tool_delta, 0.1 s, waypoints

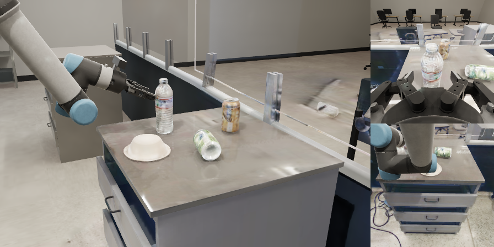R -122 328 1178, 84 43 33, 37 0 -93, 85. Camera 476, 0 35 94, 100 0 0

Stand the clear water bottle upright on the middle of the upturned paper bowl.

R501499553499500500501
